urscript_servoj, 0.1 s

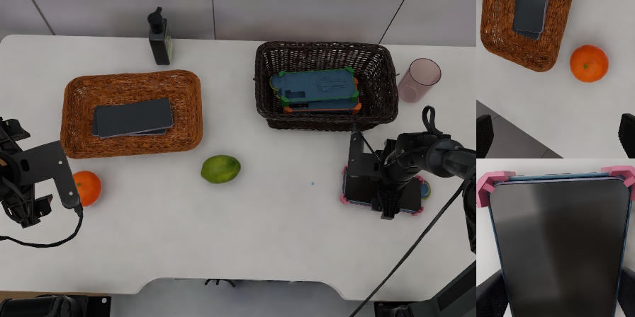R joints 0 107 -45 -4 30 -76, 273 -301 19, -1 0 -100, 99 -14 -1, 79. L joints 6 59 -46 0 58 75, 227 328 241, 41 5 -91, -85 -33 -40, 99. Camera 3 1 907, 35 0 -94, 2 -100 1
servoj([0.0035, 1.8656, -0.7793, -0.0656, 0.5310, -1.3272]) # right
rq_move(52) # right
servoj([0.1016, 1.0213, -0.7983, 0.0045, 1.0134, 1.3155]) # left
rq_move(2) # left

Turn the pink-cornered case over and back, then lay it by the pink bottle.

servoj([-0.0003, 1.8689, -0.7789, -0.0634, 0.5417, -1.3333]) # right
rq_move(157) # right
rq_move(0) # left
